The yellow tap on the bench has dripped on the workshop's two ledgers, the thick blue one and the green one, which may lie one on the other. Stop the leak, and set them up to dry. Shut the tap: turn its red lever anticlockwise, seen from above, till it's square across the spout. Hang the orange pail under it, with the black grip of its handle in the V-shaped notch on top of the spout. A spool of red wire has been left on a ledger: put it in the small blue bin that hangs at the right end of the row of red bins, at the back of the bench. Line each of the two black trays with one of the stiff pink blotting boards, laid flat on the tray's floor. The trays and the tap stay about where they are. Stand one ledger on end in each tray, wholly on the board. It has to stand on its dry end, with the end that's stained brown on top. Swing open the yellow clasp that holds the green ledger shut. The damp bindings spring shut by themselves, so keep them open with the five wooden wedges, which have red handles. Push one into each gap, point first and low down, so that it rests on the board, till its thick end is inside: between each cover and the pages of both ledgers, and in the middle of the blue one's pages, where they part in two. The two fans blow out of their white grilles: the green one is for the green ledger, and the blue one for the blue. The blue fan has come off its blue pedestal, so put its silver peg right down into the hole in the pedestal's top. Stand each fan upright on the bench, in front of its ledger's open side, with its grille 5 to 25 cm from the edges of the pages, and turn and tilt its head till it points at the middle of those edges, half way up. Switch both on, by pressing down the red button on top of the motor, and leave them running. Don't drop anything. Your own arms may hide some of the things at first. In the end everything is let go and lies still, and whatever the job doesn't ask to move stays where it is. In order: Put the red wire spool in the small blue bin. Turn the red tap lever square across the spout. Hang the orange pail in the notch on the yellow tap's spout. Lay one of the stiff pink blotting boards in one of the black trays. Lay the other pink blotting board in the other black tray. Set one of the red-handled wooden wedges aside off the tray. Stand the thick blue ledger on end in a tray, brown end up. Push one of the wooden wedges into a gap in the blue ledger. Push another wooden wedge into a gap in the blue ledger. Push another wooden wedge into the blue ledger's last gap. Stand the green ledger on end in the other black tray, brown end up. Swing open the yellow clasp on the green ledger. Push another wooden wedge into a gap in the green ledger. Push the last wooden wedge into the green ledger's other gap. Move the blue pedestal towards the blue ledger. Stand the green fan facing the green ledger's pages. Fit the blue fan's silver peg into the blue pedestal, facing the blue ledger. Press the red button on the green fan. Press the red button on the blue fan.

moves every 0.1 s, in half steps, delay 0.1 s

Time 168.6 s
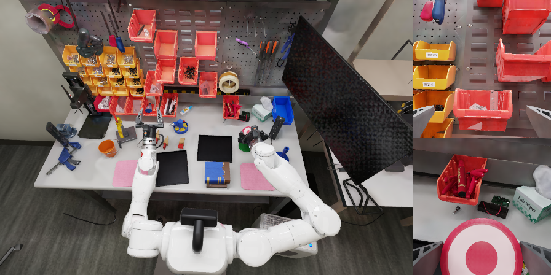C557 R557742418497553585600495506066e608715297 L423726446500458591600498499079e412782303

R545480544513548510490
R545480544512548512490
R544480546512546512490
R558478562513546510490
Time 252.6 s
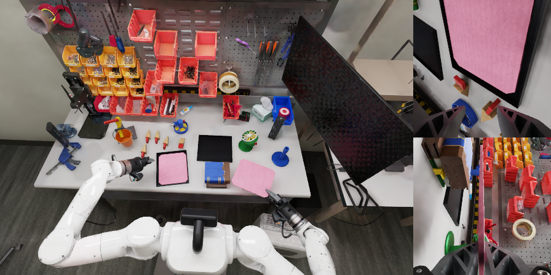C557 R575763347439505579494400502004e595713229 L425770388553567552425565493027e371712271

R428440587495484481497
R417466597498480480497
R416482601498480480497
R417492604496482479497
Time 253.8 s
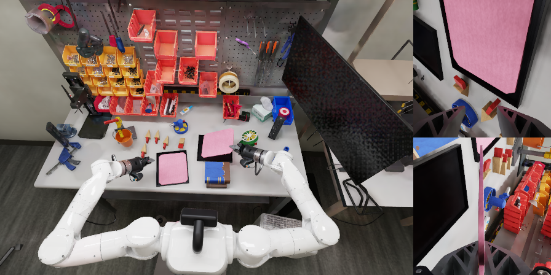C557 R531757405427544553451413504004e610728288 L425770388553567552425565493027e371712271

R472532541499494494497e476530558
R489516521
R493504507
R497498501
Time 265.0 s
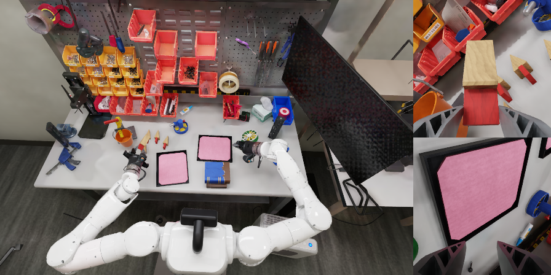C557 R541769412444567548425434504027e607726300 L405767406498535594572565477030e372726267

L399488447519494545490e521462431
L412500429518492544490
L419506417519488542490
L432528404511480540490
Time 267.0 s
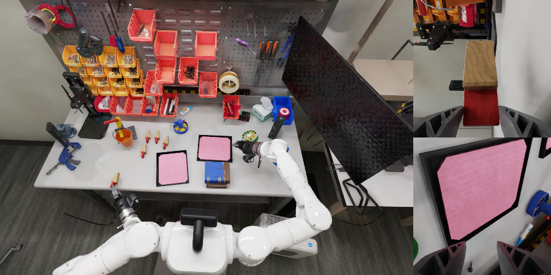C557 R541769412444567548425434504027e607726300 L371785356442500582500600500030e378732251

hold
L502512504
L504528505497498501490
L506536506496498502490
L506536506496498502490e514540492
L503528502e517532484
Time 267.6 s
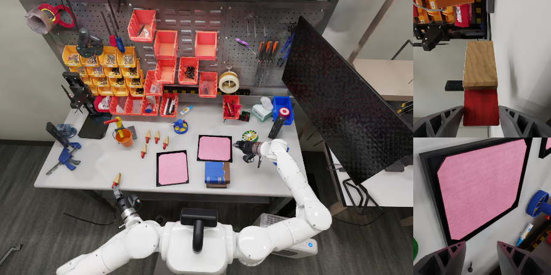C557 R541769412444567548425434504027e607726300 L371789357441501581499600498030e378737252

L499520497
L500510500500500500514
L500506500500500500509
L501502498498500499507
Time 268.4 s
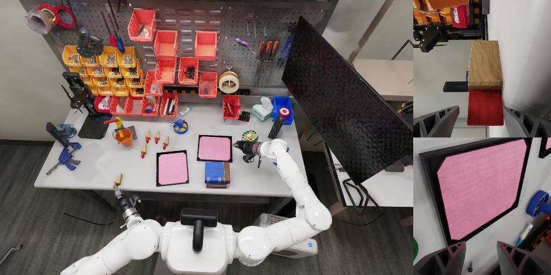C557 R541769412444567548425434504027e607726300 L372792358441501581498600498037e380741251

L499508497
L501506498
L501506498
L501506498
L501506498
L499506497
L499506497
R498500496495508504517 L502508489498500499510
R494500494490516508516 L504508482498500499510
R490502486483526513509 L514510469498500499507
R488502485480532518500 L527508460e524504461
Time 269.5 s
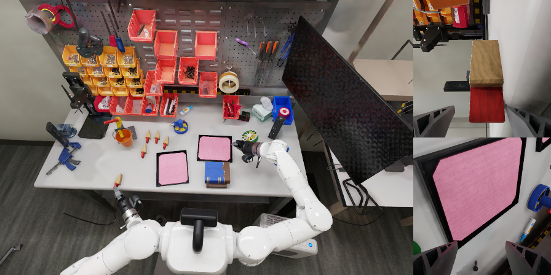C557 R540769412445567550429431514042e607726299 L372793356441501581498600498045e381740249

R485502482477534521500 L532482463e526494455
R485502482475538522500 L530466462
R485504479475538522500 L520456479
R482500480475536522500 L507458493
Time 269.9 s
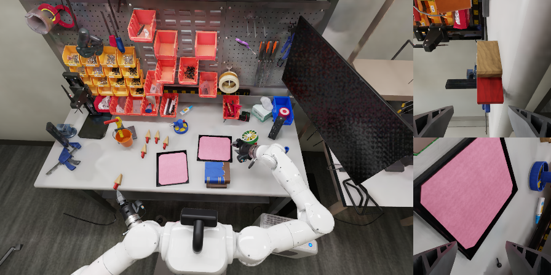C557 R538769409449567554449426544042e608726297 L378790349441502581499600497047e384739243

R484500481475536522500 L500472500e510486480
R483498482476536523500 L500486500e514498481
R483498482476538523500 L497494498
R485500482476538523500 L500494500
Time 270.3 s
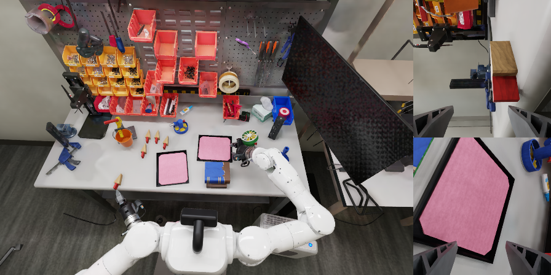C557 R536769406453569555477430568042e608725296 L378786348441502581499600497047e386736240

R482500480476536523500 L500496500
R483500482476536523500 L500496500
R480498483476536523500 L500496500
R480498483476538523500 Le509504489
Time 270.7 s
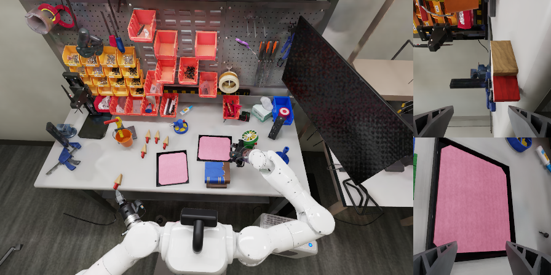C557 R534770403457571556506441580042e608726296 L378786348441502581499600497047e386736240

R480498483477538521500 Le510504487
R480498483476536523500
R479498485477534521500
R482498487480534521500
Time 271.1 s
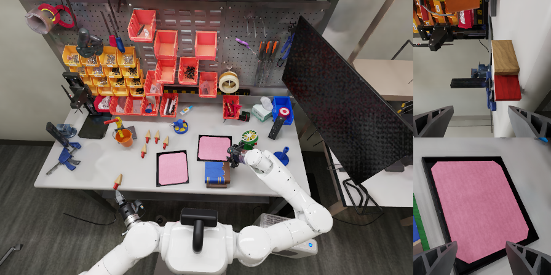C557 R531770399462575555542462582042e607726299 L378786348441502581499600497047e387736238

R482498487481530519500
R484500488481528519500
R492500490483528516500
R496500491484528514500 Le511506490
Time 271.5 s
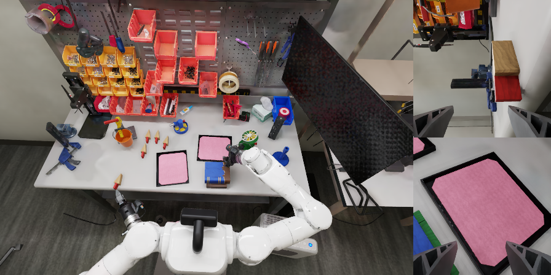C557 R528769397462577552565481574042e606724301 L378785348441502581499600497047e387736238

R493500489482528515500 Le512506488
R490500486481528516500
R487500487481532519500
R487498487480534521500
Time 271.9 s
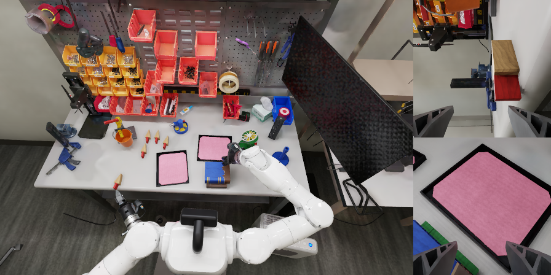C557 R527770394464579550579497562042e606720302 L378786348441502581499600497047e388737237

R485500486478534520500e495474509
R485500486476536520500e495470509
R490500486477536519500 Le512506488
R491500488478536520500 Le513506487
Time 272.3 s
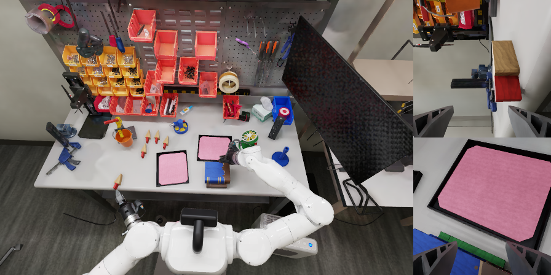C557 R524770392464581546591519538042e605716304 L378785348441502581499600497047e388737237

R492500490483526516500
R493500493489518510500
R495500497495508504500
R497500498
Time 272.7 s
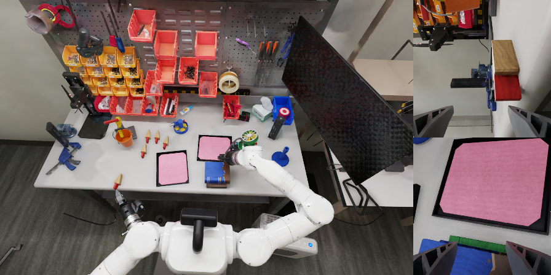C557 R523770390464583543593533515042e605714304 L378785348441502581499600497047e390737235

hold
hold
hold
hold
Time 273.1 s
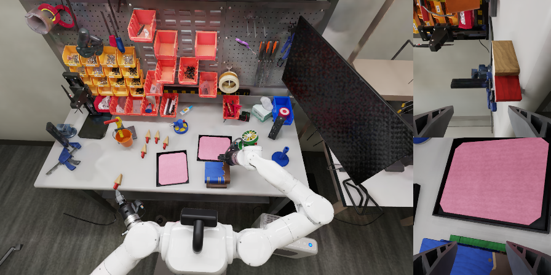C557 R523770389464583543593533515042e605714305 L378785348441502581499600497047e390737235

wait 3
R491520511
R482540522
R475556525
R475558525
R481548519
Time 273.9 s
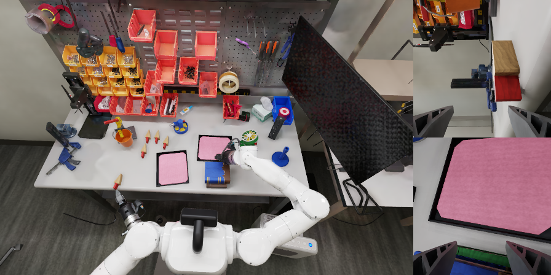C557 R519777394464583543593533515042e602716309 L378785348441502581499600497047e390737235

R487538513
R491522499
R496512483
R502504471499504502500
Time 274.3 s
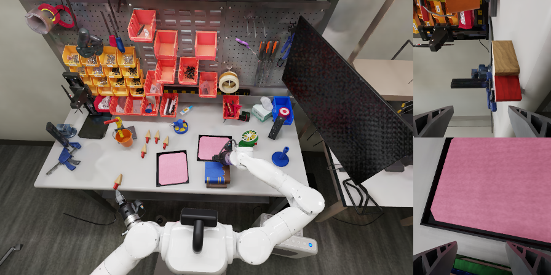C557 R516783395464583543593533515042e601718312 L378785348441502581499600497047e390737235

R506504464500508500500
R503504457500508500500
R499504452499508502500
R501504453499508502500
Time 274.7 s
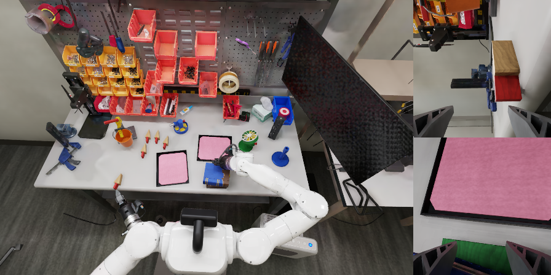C557 R517783389466582546594533510042e603718308 L378785348441502581499600497047e390737235

R500504455498506499500
R499504471
R498504487
R500504496
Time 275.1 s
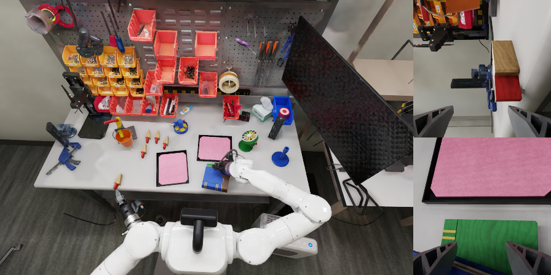C557 R517783383468582547594533506042e605718305 L378785348441502581499600497047e390737235

R500504496
R500504496
R500504496
R500504496
R500504496
R500486504 L502482513503508495488
R502470513 L502466523507516488488
R508434521501502506500 L503440537512526481492
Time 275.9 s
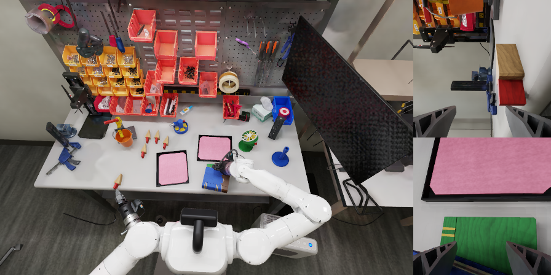C557 R517783382468583546594533505043e605718305 L378784349443502582501600498042e390736235

R515406528505504510500 L502424546515532476500
R540400534509508524523 L503408560514536473500
R558406536510512537523 L502406565512538472500
R573430522509518546513 L503408582505534470500
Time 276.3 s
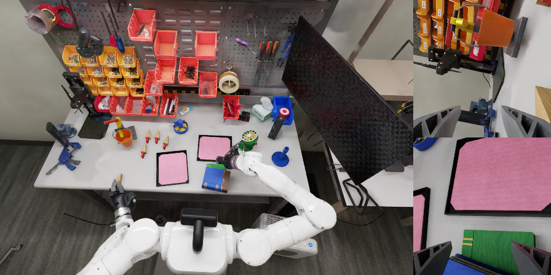C557 R519769385461580546591541505052e607716300 L379771359462502593521598506035e388718235

R571450504508516547500 L500416594495528466500
R572484474508516545500 L514424603488524462500
R570504456508516545500 L520436604483520463500e467494538
R552528431506514544500 L545462591481518462500e455500554
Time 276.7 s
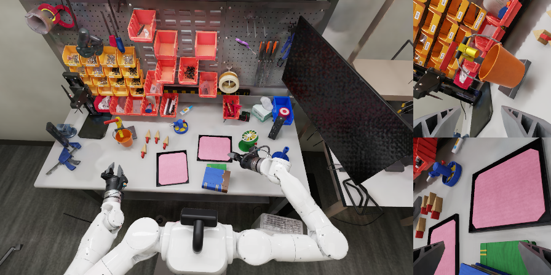C557 R533758386442560555572569500065e612721277 L380758377484514598548588495035e390711234

R536538419503514544500 L561488576478516463500
R509548405503514544500 L574512562475512461500
R495552401503516544500e456472393 L578516560473510460500
R477562396502514546500e462464425 L585530557470504461500
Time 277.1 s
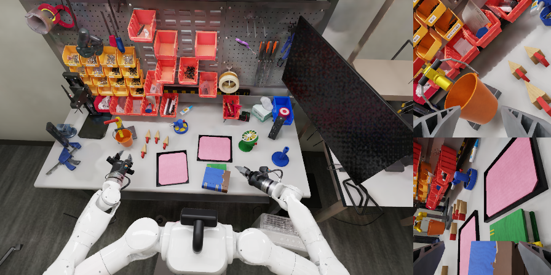C557 R539765367431533565542591498065e606723247 L394757394503536593572564473035e379713248

R473572396503512544500 L582534558469496462500
R466574406503510542500 L585544553466490467500
R466572418500510538500 L583548549464484471500
R470558439499506528500 L583554544465482473500
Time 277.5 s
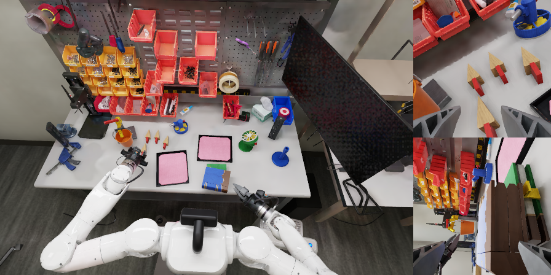C557 R534776349431508572512599500065e602720239 L410766404510556582587535466035e372718271

R476544455497504520500e525512551 L581556543464480475500
R489522479499502509500e517506534 L574558541464480478500
R496512491 L570552539467482477500
L549540530474486484500
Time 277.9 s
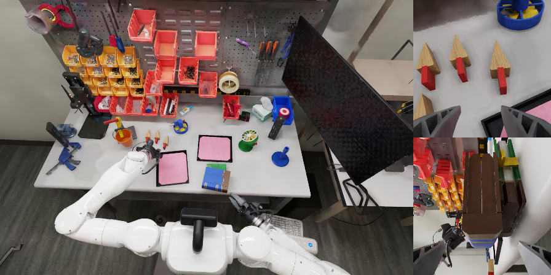C557 R530783341433500574499600499065e606721246 L426778411511574567596509473034e372721297

L533528523481488488500
L516514512491494495500
L506504506
hold
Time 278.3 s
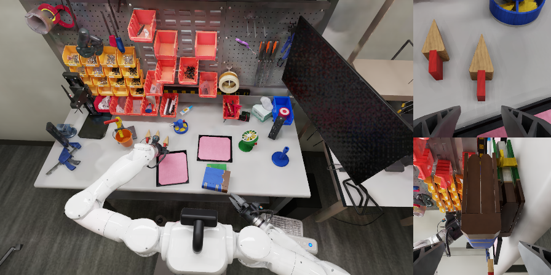C557 R530784341433500574499600499065e606721246 L432783415513580559598500479034e375722309

hold
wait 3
L503518511
L504534524
L507550530
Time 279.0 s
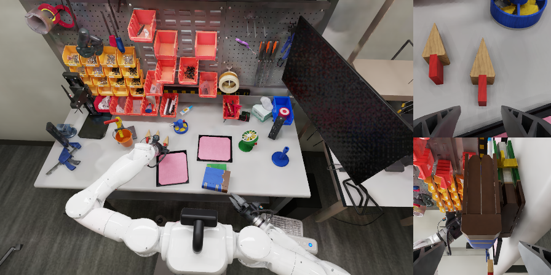C557 R530784341433500574500600499065e606721246 L432783416513579560598500479034e376722310

L507556535
L505548526
L502536520
L501518510498500499465
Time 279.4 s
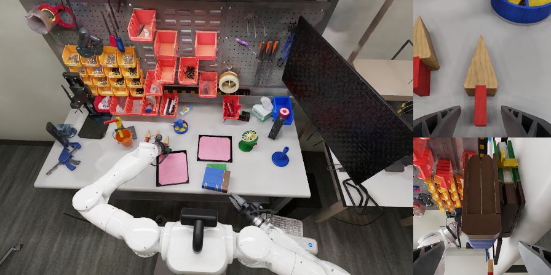C557 R530784341433500574500600499065e606721246 L434793423513579560598500479034e379724316

L499508502498500499465
L498504499497500501479
L498504499497500501491
L499502497500500500491
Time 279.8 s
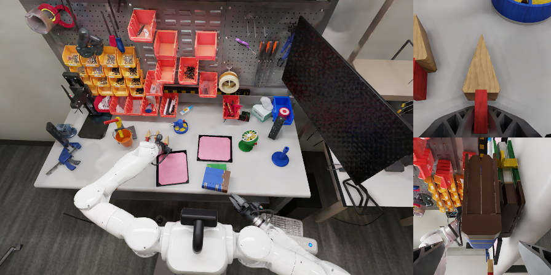C557 R530784341433500574500600499065e606721246 L434794424513580559598500479010e380725317

L499504497500500500491
L499504497
hold
hold
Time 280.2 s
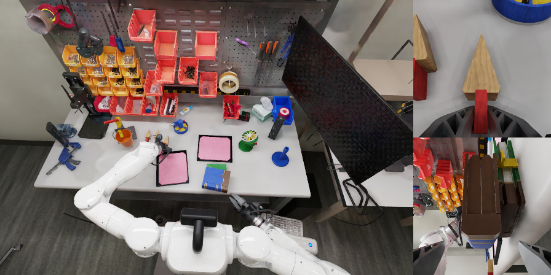C557 R530784341433500574500600499065e606721246 L434794424513580559598500479010e380725317

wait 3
L498480499
L498456499
L496444500501508498491
L492436502506518499491
L478450498504526500491
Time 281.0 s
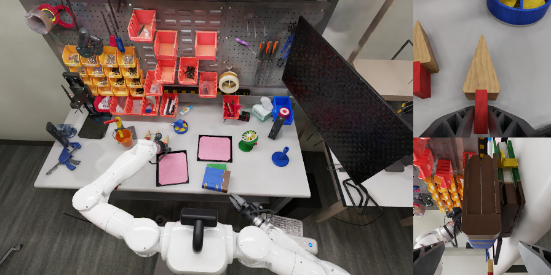C557 R530784341433500574500600499065e606721246 L434789422516581556596500474010e379723316

L473458495503530499491
L469468490503530499491
L468470487504530498491
L468476480502530497491
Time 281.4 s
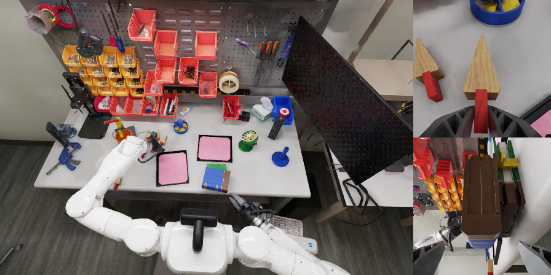C557 R530784341433500574500600499065e606721246 L430783419528581552588500452010e376721310

L464480478503530499491
L462482470503534499491
L459486460503538499491
L449494445503542499491
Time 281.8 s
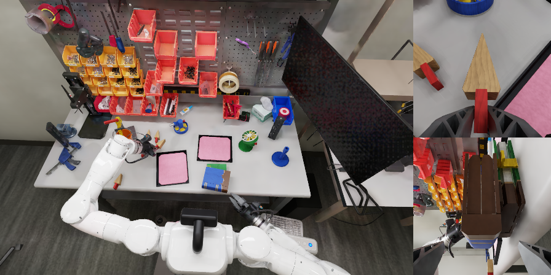C557 R530784341433500574500600499065e606721246 L425781413540580544575499434010e374720305

L445498433503544499491
L439508424500544500491
L436512421500546500491
L438518422503542499491
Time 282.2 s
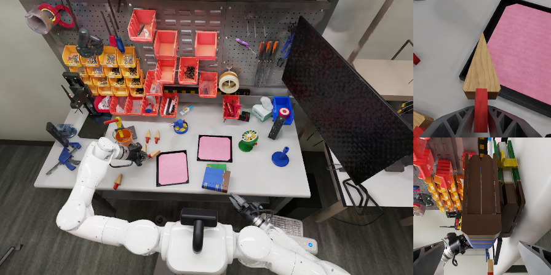C557 R530784341433500574500600499065e606721246 L413782397554580526545499411010e372720298

L441522424503538499491
L455522439500528500491
L468514461500518500491
L483504482502510501491
